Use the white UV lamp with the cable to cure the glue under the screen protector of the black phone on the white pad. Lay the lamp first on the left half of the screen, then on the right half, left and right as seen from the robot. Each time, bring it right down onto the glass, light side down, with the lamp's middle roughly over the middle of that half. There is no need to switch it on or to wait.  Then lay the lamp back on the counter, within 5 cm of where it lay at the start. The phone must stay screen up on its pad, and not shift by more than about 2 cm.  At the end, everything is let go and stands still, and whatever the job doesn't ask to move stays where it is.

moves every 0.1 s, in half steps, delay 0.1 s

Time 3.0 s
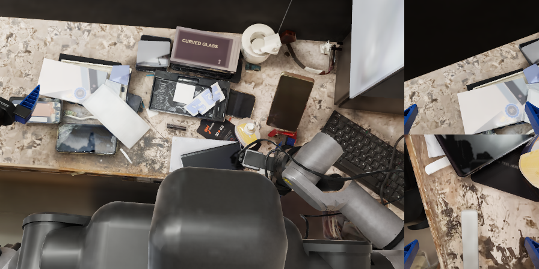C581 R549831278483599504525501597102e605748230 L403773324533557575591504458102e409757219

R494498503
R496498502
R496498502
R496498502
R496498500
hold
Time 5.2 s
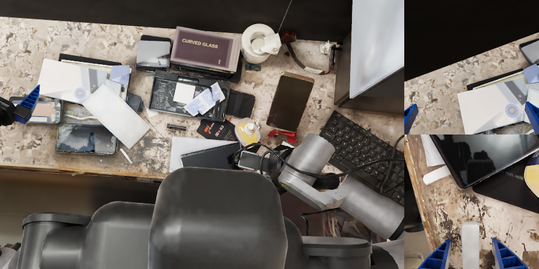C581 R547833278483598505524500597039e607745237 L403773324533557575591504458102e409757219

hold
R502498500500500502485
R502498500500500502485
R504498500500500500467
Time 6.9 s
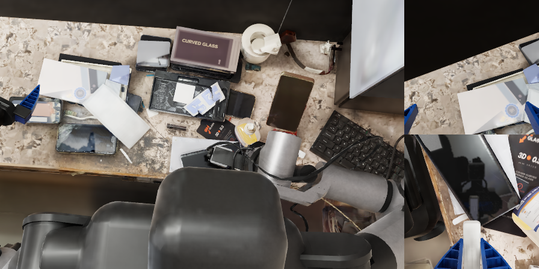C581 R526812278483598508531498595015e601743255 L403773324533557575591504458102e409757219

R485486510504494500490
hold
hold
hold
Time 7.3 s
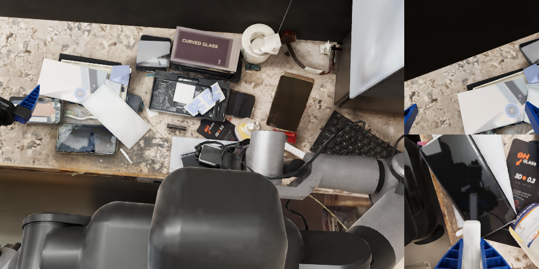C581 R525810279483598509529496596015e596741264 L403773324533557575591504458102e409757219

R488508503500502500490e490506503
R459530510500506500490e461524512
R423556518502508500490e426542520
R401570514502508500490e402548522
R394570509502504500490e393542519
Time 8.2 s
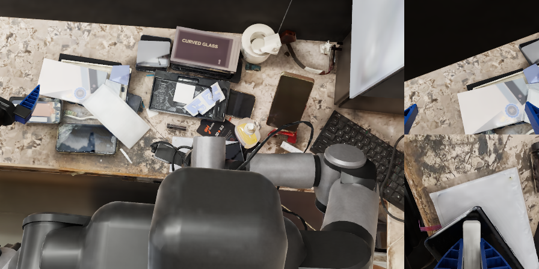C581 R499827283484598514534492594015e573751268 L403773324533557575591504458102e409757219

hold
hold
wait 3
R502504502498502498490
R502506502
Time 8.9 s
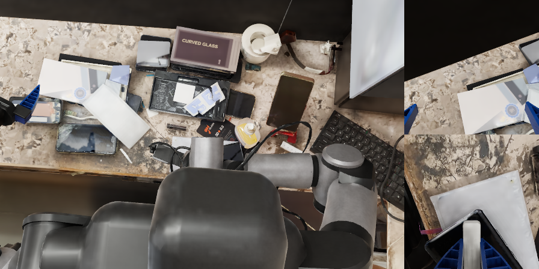C581 R498828283485598514534492594015e572751269 L403773324533557575591504458102e409757219

R500506502e498480524
R498506500e499474532
R505506506
R502506504
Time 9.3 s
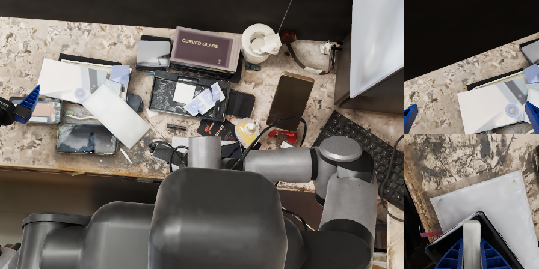C581 R498829283485598513535493594015e571749272 L403773324533557575591504458102e409757219

R502506502e498480520
R500500500
R500500500500500500490
hold
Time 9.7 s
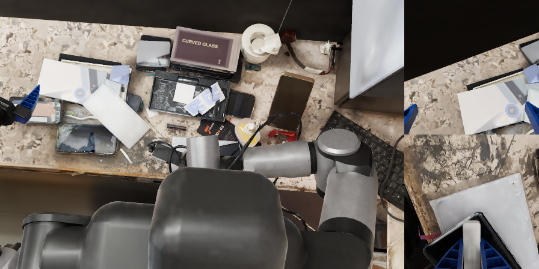C581 R497829283485598513535493594015e570746275 L403773324533557575591504458102e409757219

hold
hold
Re503508490
R502498500
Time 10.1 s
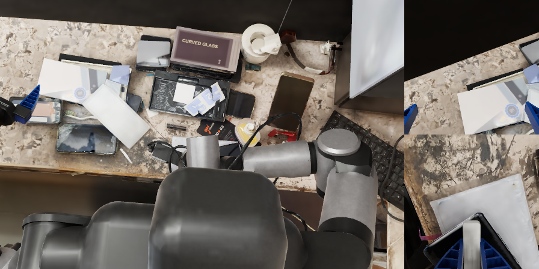C581 R497829283484598513535493593015e570746275 L403773324533557575591504458102e409757219

R502494498e498482518
R500484498e497468530
R498474504
R523458506
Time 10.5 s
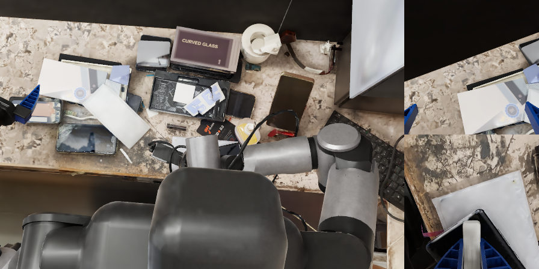C581 R498827282485598513536493593015e571743277 L403773324533557575591504458102e409757219

R547444507
R535462511e533454525
R507484507e506468521
R500496504
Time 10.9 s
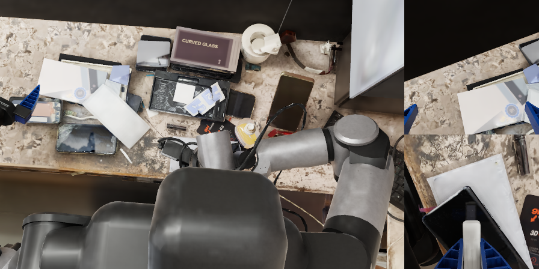C581 R503820283485598513536494593015e576737281 L403773324533557575591504458102e409757219

hold
R527514509e525496493
R581542526502498500490e572486479
R605550528e584484472
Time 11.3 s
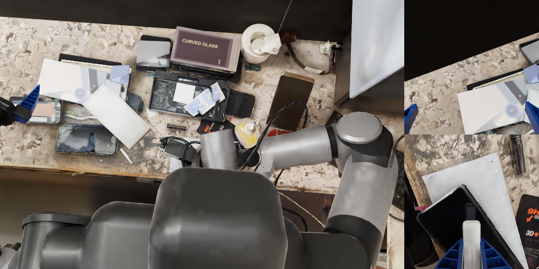C581 R507822285483598513534493594015e579735281 L403773324533557575591504458102e409757219

R567530511e546492481
R518508502
hold
hold
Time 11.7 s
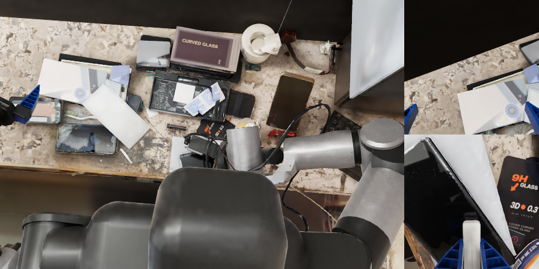C581 R518827287485598514535492593015e588733278 L403773324533557575591504458102e409757219

hold
R500504500
R500506500502498498490
R500506500
R500506498
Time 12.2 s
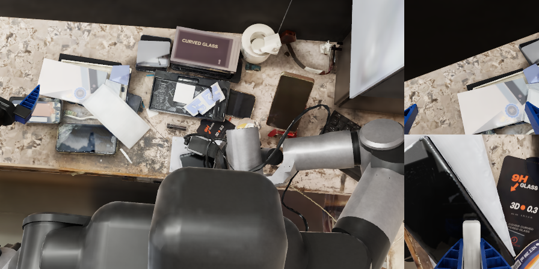C581 R518827288485598514534492594015e588734278 L403773324533557575591504458102e409757219

R500506500
R500506500
R498504500e497494506
R498506500e497492506
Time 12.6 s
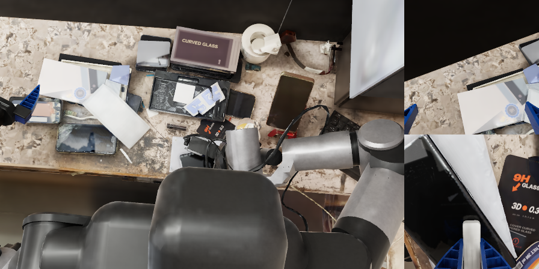C581 R518828287485598514534491594015e587734278 L403773324533557575591504458102e409757219

R498504502
R500504502
R500500500
hold
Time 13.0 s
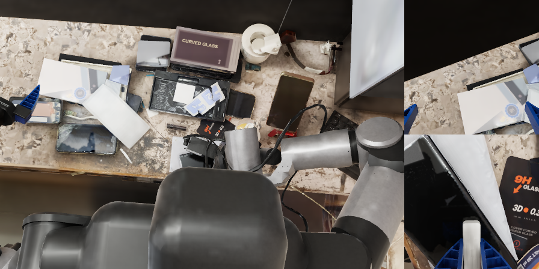C581 R518829288485598514534492594015e587733279 L403773324533557575591504458102e409757219

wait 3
R500498500
R500494498
R498484498
R498474498
R515452484498498502490
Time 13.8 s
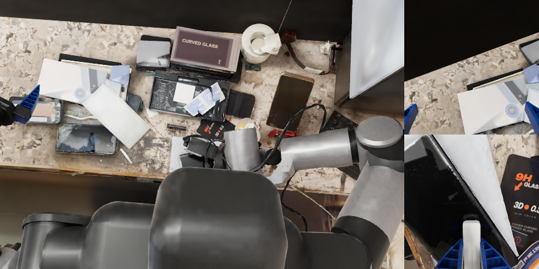C581 R518827287486598514534492594015e588732279 L403773324533557575591504458102e409757219

R533436465496494502490
R555432466496492502490
R564436476496492502490e567422487
R541462492e540444494
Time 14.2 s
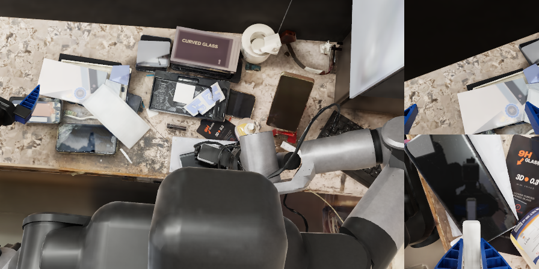C581 R526816281484598510530495595015e596725278 L403773324533557575591504458102e409757219

R514486501
hold
hold
R506510501e506500495
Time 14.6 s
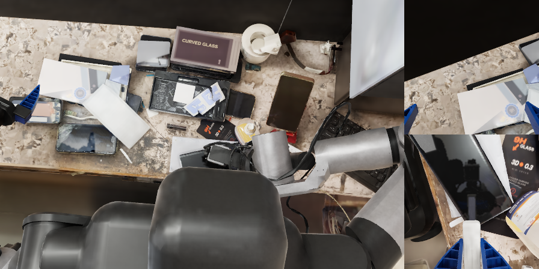C581 R530813280484598510529495596016e600719277 L403773324533557575591504458102e409757219

R528540503496498500490e519502484
R560574500492498501490e531504469
R588592497494498499490e540504460
R596586490496496496490e536502460
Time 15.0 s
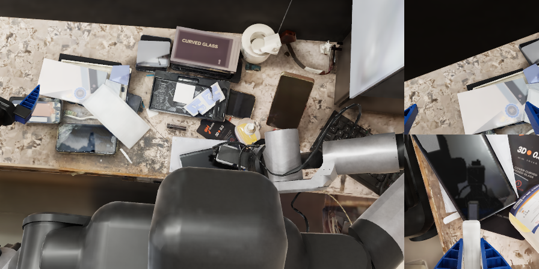C581 R536822280482598507526498597016e604719274 L403773324533557575591504458102e409757219

R571558489e525500471
R536526494e511500487
R510506499
hold
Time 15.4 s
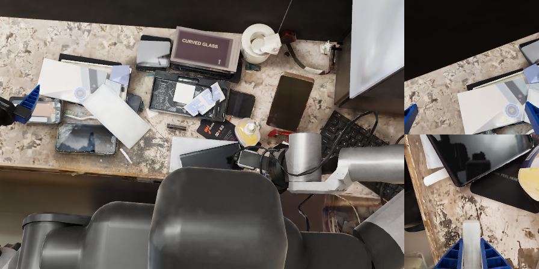C581 R547831279483598505525500597016e608719269 L403773324533557575591504458102e409757219

hold
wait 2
R500504502
R500506500500498500490
R500508500
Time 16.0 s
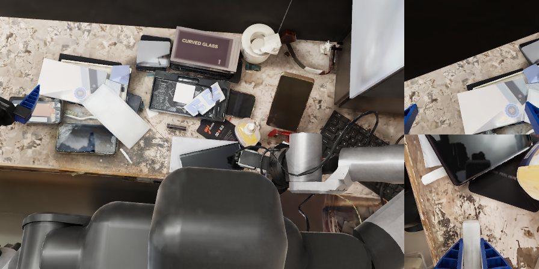C581 R547832279483599505525499597016e608719269 L403773324533557575591504458102e409757219

R500506498
R500506498e503512490
R498506498e505514487
R498506500
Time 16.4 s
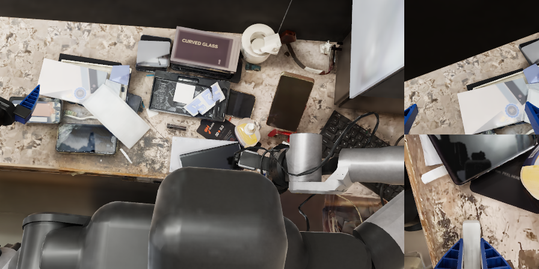C581 R548833279483599505524499597015e608720268 L403773324533557575591504458102e409757219

R500500500
hold
R500498500
hold
R500498500500500500524
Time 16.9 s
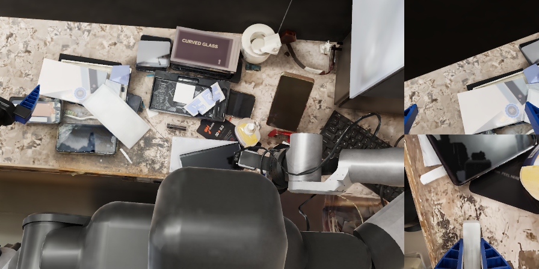C581 R548833279483598505524499597016e609721267 L403773324533557575591504458102e409757219

R500498500500500500524
R498500500500500500519
hold
hold
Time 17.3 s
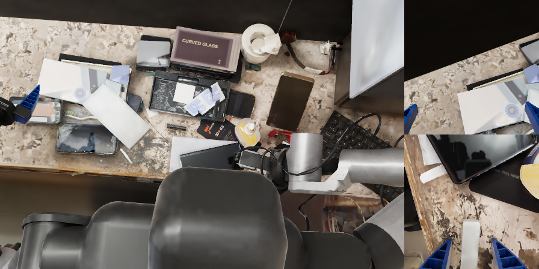C581 R548833279484599505524499597038e609721267 L403773324533557575591504458102e409757219

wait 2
R504476500
R508452499500500502500
R522430500505500514522
R536422498506500521522
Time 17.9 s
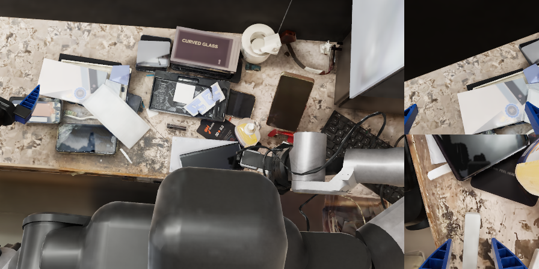C581 R548827279481598505524500597043e612715265 L403773324533557575591504458102e409757219

R560424492507502525533
R568426493509502525522
R552458495503502512512
R522488502
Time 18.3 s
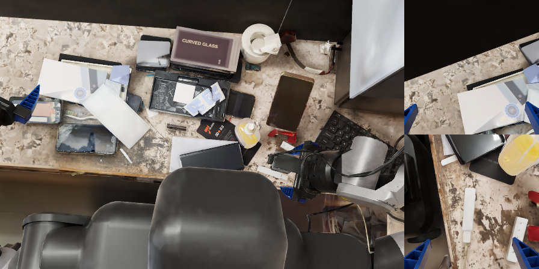C581 R558812277465593509523500597079e622698251 L403773324533557575591504458102e409757219

hold
hold
hold
hold
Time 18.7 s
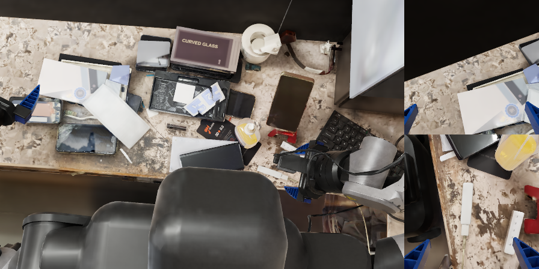C581 R559811277464593509523500597080e623695249 L403773324533557575591504458102e409757219

hold
hold
hold
hold
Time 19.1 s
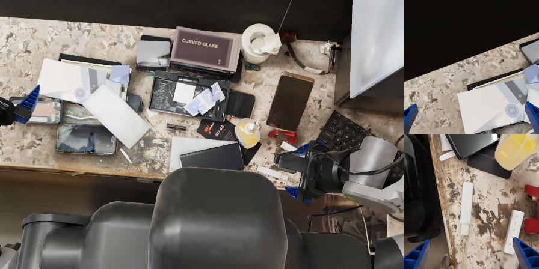C581 R559812277464593509523500597080e623695249 L403773324533557575591504458102e409757219

hold
hold
hold
hold
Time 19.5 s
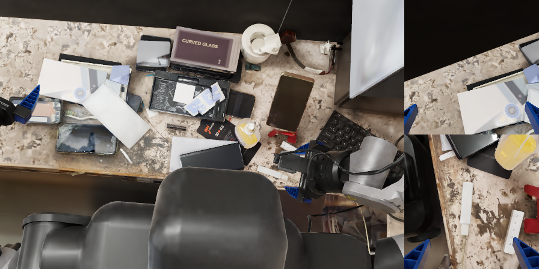C581 R559812277464593509523500597080e623695249 L403773324533557575591504458102e409757219

hold
hold
hold
hold
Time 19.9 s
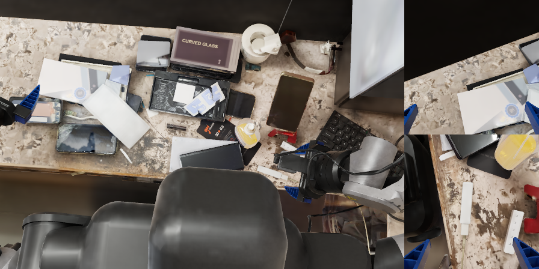C581 R559812277464593509523500597080e623695249 L403773324533557575591504458102e409757219

done
